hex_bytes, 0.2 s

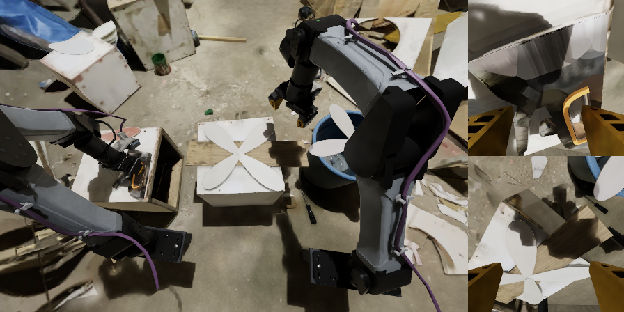R 145 473 345, -4 100 -5, 68 -2 -73, 85. L -420 589 213, 16 98 -12, 95 -19 -23, 68. Camera 600, -6 92 40, 100 6 0

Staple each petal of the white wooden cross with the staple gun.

8008008008008008001237D584275D7CB7CD7EC342
